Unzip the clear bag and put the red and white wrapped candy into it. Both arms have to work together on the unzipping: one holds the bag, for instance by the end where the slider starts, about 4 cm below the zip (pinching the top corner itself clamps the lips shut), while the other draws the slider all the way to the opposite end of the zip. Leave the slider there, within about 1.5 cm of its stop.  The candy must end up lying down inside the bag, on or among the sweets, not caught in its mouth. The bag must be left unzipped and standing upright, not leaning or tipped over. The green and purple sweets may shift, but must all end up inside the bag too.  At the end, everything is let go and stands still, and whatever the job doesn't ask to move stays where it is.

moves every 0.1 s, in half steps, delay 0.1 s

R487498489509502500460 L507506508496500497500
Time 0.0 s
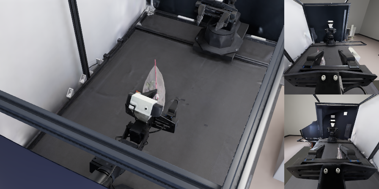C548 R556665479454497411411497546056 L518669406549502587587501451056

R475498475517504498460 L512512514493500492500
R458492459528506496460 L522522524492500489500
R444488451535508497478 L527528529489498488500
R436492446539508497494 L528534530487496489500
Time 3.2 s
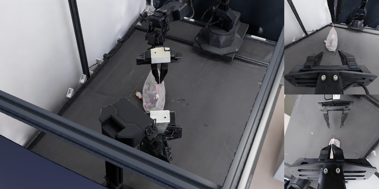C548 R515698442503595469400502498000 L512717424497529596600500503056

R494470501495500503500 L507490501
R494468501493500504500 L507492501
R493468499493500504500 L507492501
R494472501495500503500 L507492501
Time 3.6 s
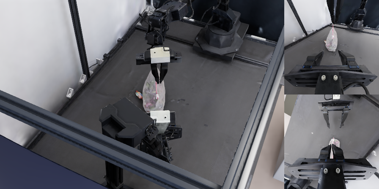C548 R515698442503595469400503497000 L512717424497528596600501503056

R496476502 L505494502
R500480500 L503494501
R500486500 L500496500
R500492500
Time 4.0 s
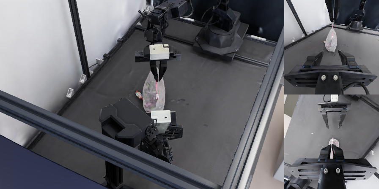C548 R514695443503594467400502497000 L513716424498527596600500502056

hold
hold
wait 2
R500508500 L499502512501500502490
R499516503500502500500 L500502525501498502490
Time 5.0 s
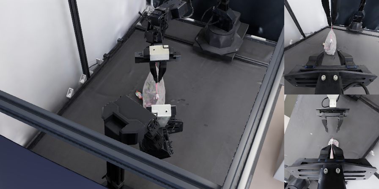C548 R514698443502594466400501498000 L513716430498526596600500502047

R501530506 L497512536
R501530506 L495512537498500501500
R501524506 L494512526
R501518506 L494510522
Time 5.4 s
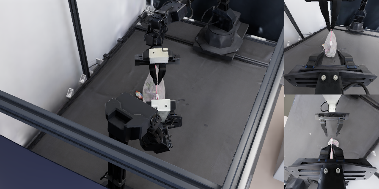C548 R513701443501594466400500499000 L514717436499526596600501501047

R503514505 L494510522
R503512505 L494510522
R503512505 L493510520
R501508502 L493510520
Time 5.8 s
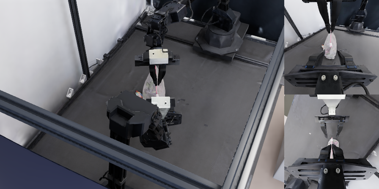C548 R513702443501594466400501499000 L514717439500526596600501500047

R501506502 L494510522
R499504503 L492508518
L492508511499498498460
L492508507499498498460
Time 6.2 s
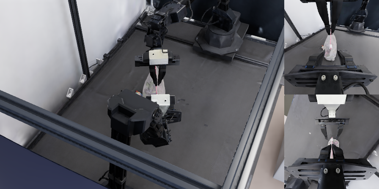C548 R513702444501594467400501499000 L514718442500526596600501500040

L493506504498498501468
L491506505498498501488
L493504504498498501490
L493504504498498501490
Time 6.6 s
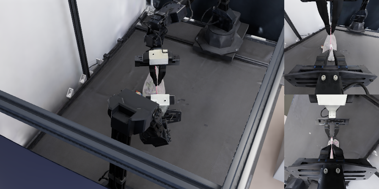C548 R513702444501594467400501499000 L514718442500526596600500500011

L494504501498498501490
L494504501
L496504500
L496504497
L497504499
L497504499
L497504499
L497504499
L497504499
L497504499
L497502499
L499504498
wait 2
R504504491
R507508483
R505516472
R504520461
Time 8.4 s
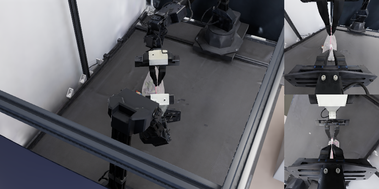C548 R513703443502594467400501499000 L513718443499526596600500501011

R504522461
R502522467
R501514477
R500512484
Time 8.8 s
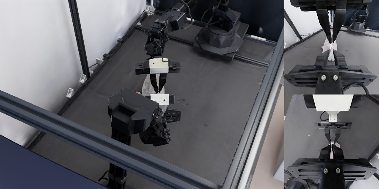C548 R514707439502594467400502499000 L513718443499527596600500501011

R501512488
R501514490
R505520493
R506518494
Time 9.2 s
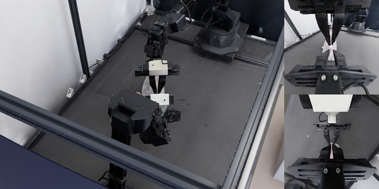C548 R513709438501594466400501500000 L513718443499527596600500501011

R506518494
R506520494
R507520496
R507518496
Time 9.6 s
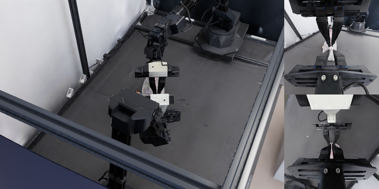C548 R513710438500594466400500500000 L513719442499527596600501501011

R507514496
R508514498
R508514498
R508514498 L500496500
R507512496
R507510496 L500496500
R507508496
R506510499 L500496500
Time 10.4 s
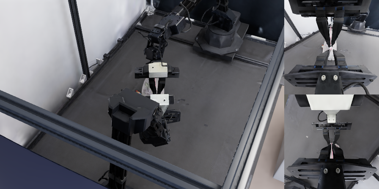C548 R513711438500594465400500500000 L513719442499528596600501501011

R507508496
R508510498
R508508498 L501496502
R508510498 L501496502
R506508499 L500496500
R508510498 L500496500
R506510499
R506510503
R507510508
R507510517
R506510524 L501496502
R507510537
R507512546
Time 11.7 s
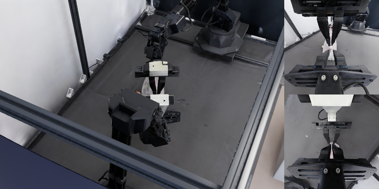C548 R513711440499593465400499499000 L513719442499528596600501501011

R507514555 L501496502
R507514562
R507514567
R508514569504502495500
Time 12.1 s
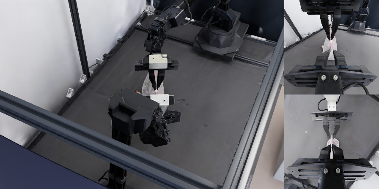C548 R512711449499593464400499499000 L513719442499528596600501501011

R508516569504502495500
R509516570504500495500
R507516571504500495500
R506516570504500495500
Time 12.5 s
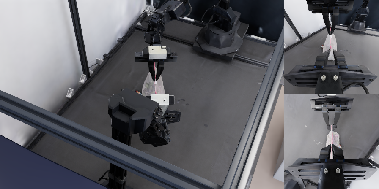C548 R512710460499593464400499499000 L513719442499527596600501500011

R506516570504502495500
R507516571504502495500
R507516571504502495500
R507516571504500495500
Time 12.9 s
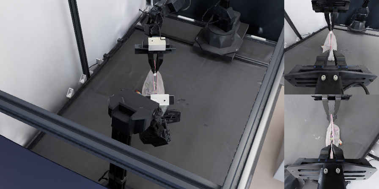C548 R512710469499593463400498499000 L513719442499527596600501500011

R507516564506500494500
R506516558506500494500
R507518551506502494500
R507516546504502495500
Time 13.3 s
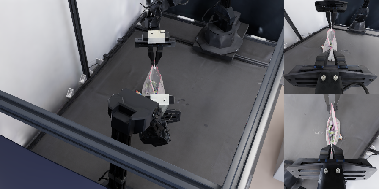C548 R512710478499593464400498499000 L513719442499527596600501501011

R507516537504500495500
R507518530504500495500
R508518523505500493500
R507516517506500494500
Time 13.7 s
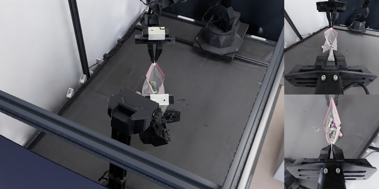C548 R512710482498593464400498499000 L513719442499527596600501501011

R507502512504502495500
R507488510504502495500
R507466508504500495500
R503448505
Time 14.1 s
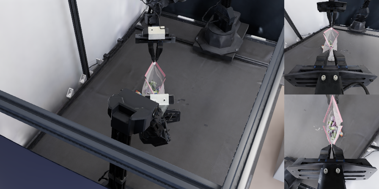C548 R514710484502594466400502499000 L513718442499527596600500501011

R493450499
R492462498
R492476498
R492478498
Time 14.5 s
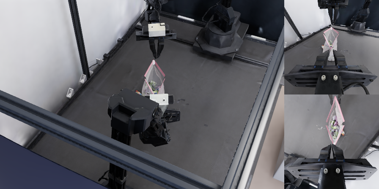C548 R515707484504594467400503498000 L513718442499527596600500501011

R492478498497502504500
R489476497496502505500
R493484499
R496490500
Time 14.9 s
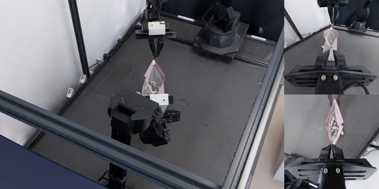C548 R514704484502594466400502498000 L513718442499527596600500501011

R496494500
hold
hold
hold
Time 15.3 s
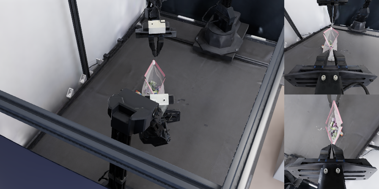C548 R514704483502594466400501498000 L513719442499527596600501501011

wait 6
R486500499497496495536
R468500495493490490536
R448506496487482484526
R438510495482478480506
R437520493480476479500
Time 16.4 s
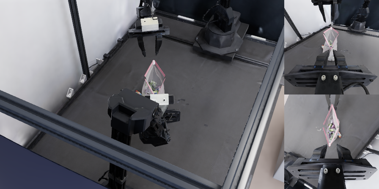C548 R506702483511591459401507488035 L513719442499527596600501501011

R440530489478474480500
R449548482476474481500
R455560476477474483500
R473546480484482488500
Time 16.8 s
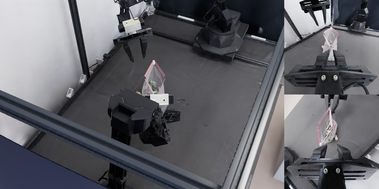C548 R496708481525584451405513473035 L513719442499527596600501501011

R484550479487486489500
R487558475485486490500
R487564475486484487500
R491542484491490491500
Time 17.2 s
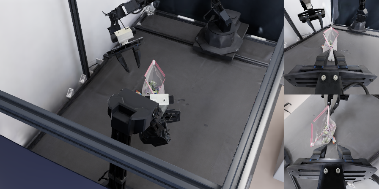C548 R493717477535577447409516463035 L513719442499527596600501501011

R498536488492492493500
R499534489493492495500
R499536489492492493500
R500528491493494495500
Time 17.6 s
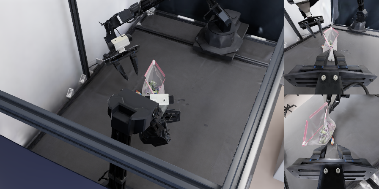C548 R491724474541572445412518457035 L513719442499527596600501501011

R501524493495494496500
R501520493495496496500
R502518492495496496500
R503518494495496496500
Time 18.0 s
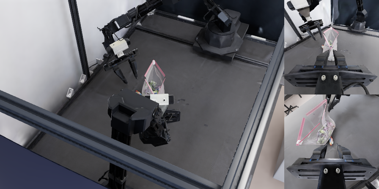C548 R491727473544570444413518455035 L513719442499527596600501501011

R502520495495494496500
R503516494496496497500
R505510497
R504504498
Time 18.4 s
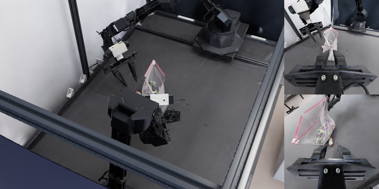C548 R490730472545569443414518453035 L513719442499527596600501501011

R504504498
R504504500
R504504500
R504504500
R504502498
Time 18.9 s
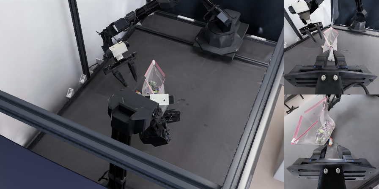C548 R490730472545568443414518452035 L513719442499527596600501501011

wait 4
R513518495
R522530490
R519528490
R517526486
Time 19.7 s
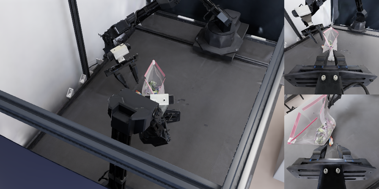C548 R492734472546568443414518453035 L513719442499527596600501501011

R516526484
R517526486
R515524490
R513520491
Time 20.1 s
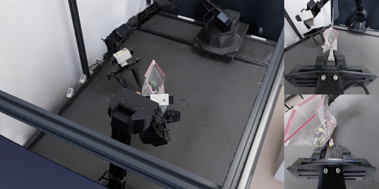C548 R494738471545568443414518453035 L513719442499527596600501501011

R510518490
R510518490
R510518490
R511516492
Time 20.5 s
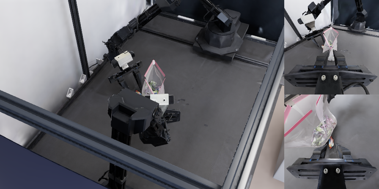C548 R495740470545568442414518453035 L513719442499527596600501501011

R508510493
R506506494
R504504495
R506504494
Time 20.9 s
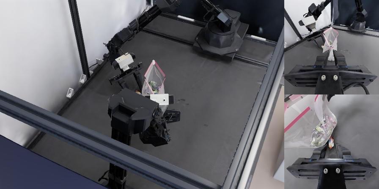C548 R496742469545568443414518453035 L513719442499527596600501501011

R504502495
R504502495
R504502495
R504502498
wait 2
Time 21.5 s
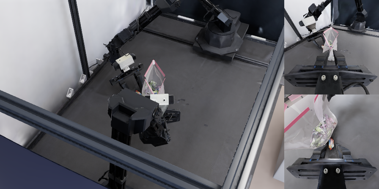C548 R496742469546568443414518452035 L513719442499527596600501501011

hold
R502502499500500500464
R500504500500500500464
R500504500500500500479
R500502500500498500482
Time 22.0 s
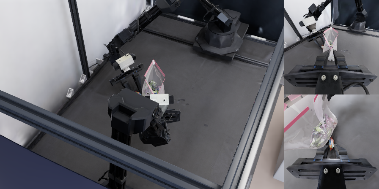C548 R496742469546568443414518453019 L513719442499527596600501501011

R501502502500500500482
R500502500500500500482
R500502500
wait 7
R481488506505502502490
R462476509512504505490
R454434507519508510490
R455394506521510514490
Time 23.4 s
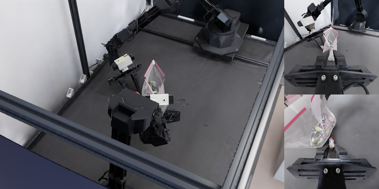C548 R493741470545572447413521455019 L513719442499527596600501501011

R466362500523510517490
R475340495520510521490
R488336495521512523490
R495338498524516523490
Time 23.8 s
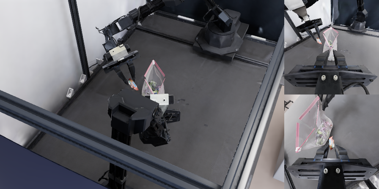C548 R490721471537583457409522465019 L513719442499527596600501501011

R514358488527518524490
R534380479531520524490
R553410467531518524490
R564432463531516524490
